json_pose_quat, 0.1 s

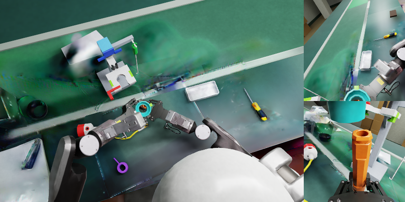R 428 -81 107, 85 53 -5, 52 -82 23, 26. L 378 -46 249, 18 -83 -52, -94 2 -35, 55. Camera 153 50 1059, 28 -17 -95, -52 -86 0
{"right": {"position": [0.428, -0.081, 0.107], "rotation": [0.111, -0.668, -0.278, -0.681], "gripper": 0.026}, "left": {"position": [0.378, -0.046, 0.249], "rotation": [0.220, 0.548, -0.680, 0.436], "gripper": 0.055}}

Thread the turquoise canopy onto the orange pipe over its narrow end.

{"right": {"position": [0.431, -0.076, 0.109], "rotation": [0.109, -0.666, -0.272, -0.686], "gripper": 0.000}, "left": {"position": [0.382, -0.052, 0.249], "rotation": [0.219, 0.544, -0.682, 0.437], "gripper": 0.014}}
